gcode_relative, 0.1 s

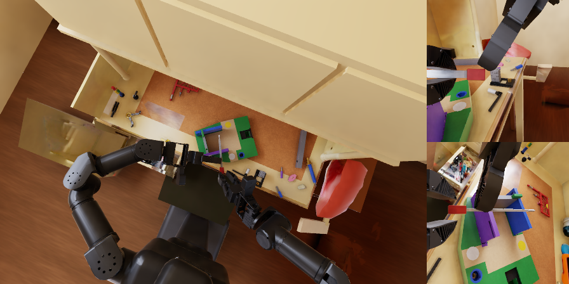R 398 -18 157, 40 61 -68, 48 -78 -41, 31. L 449 28 155, 24 -87 -44, -5 44 -90, 12. Camera 413 46 1126, 11 4 -99, 38 -93 0

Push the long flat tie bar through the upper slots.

T1 G91 G1 X0.6 Y1.4 Z-1.0 A0.0 B0.0 C0.0 S31.5
T2 G91 G1 X0.0 Y0.0 Z0.0 A0.0 B0.0 C0.0 S0.0
